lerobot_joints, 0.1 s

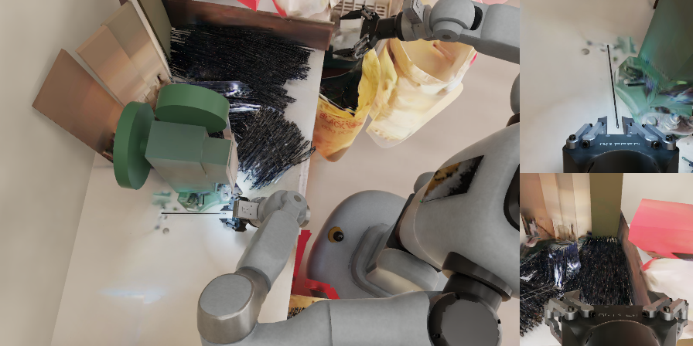R joints -107 40 55 124 48 -34 -6, 431 -349 217, 80 21 -56, 27 -96 1, 102. L joints 164 57 -72 -104 -146 -38 -50, 478 193 24, 54 18 -82, 40 -91 7, 23. Camera 287 314 1270, 12 -22 -97, -87 -49 0
{"right_j1.pos": -106.9, "right_j2.pos": 39.7, "right_j3.pos": 54.7, "right_j4.pos": 124.3, "right_j5.pos": 48.1, "right_j6.pos": -33.8, "right_j7.pos": -6.4, "right_grip.pos": 100, "left_j1.pos": 163.6, "left_j2.pos": 56.6, "left_j3.pos": -72.5, "left_j4.pos": -104.4, "left_j5.pos": -145.6, "left_j6.pos": -38.5, "left_j7.pos": -49.6, "left_grip.pos": 23}

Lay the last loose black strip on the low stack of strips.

{"right_j1.pos": -106.9, "right_j2.pos": 39.7, "right_j3.pos": 54.7, "right_j4.pos": 124.3, "right_j5.pos": 48.1, "right_j6.pos": -33.8, "right_j7.pos": -6.4, "right_grip.pos": 100, "left_j1.pos": 163.3, "left_j2.pos": 57.1, "left_j3.pos": -72.1, "left_j4.pos": -104.1, "left_j5.pos": -146.0, "left_j6.pos": -38.8, "left_j7.pos": -49.4, "left_grip.pos": 23}
